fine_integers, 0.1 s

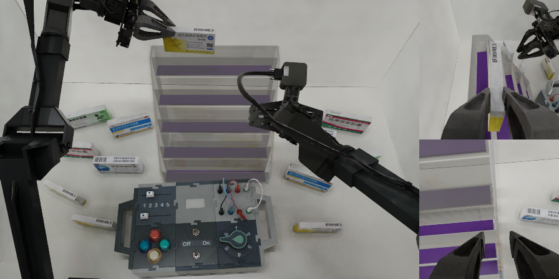R 435 -139 252, 66 -1 -75, -5 -100 -3, 26. L 536 110 409, 0 -92 -40, -100 3 -5, 12. Camera 14 7 862, 49 2 -87, 3 -100 0
43484,-13862,25195,-29307,846,-11044,2620,53611,10993,40942,14698,-15602,10153,1174

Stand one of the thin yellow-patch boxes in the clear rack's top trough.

43971,-14303,24658,-29210,-51,-11442,2788,54872,12111,40502,14776,-15451,10592,588
